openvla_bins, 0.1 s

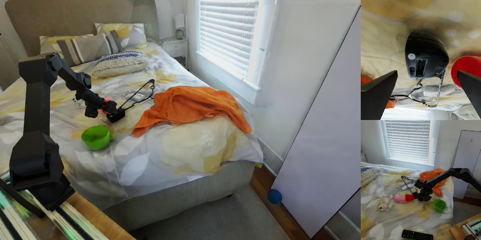R -377 -51 942, 34 41 85, -86 -23 45, 86. Camera 535, -8 -81 -58

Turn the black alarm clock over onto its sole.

129 131 132 128 128 128 255
